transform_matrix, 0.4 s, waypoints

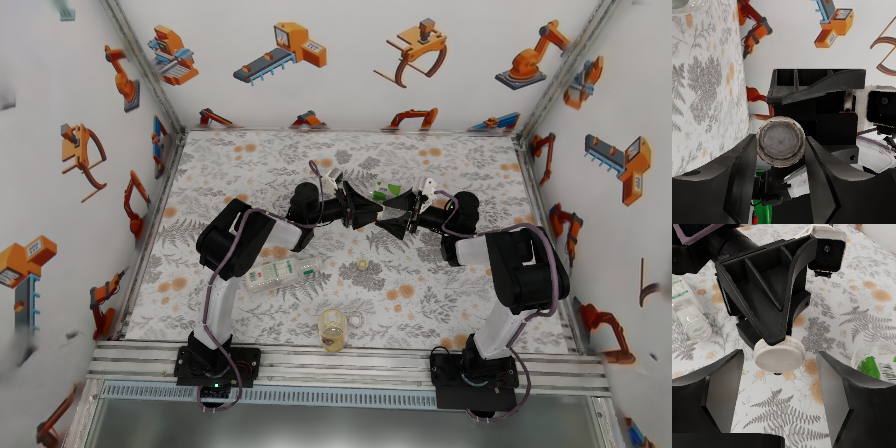R 356 -94 137, 32 95 -1, 95 -32 -2, 61. L 362 -74 132, 31 -95 -2, 3 -1 100, 39. Camera -135 6 942, 49 2 -87, 3 -100 -1
right matrix: 0.027 0.948 0.316 0.356 0.003 -0.317 0.949 -0.094 1.000 -0.024 -0.012 0.137; gripper: 0.061
left matrix: 0.952 0.026 0.306 0.362 0.306 -0.012 -0.952 -0.074 -0.021 1.000 -0.020 0.132; gripper: 0.039

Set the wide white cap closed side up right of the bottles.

right gripper: 0.035
left matrix: 0.951 0.024 0.308 0.362 0.308 -0.014 -0.951 -0.075 -0.018 1.000 -0.021 0.131; gripper: 0.033
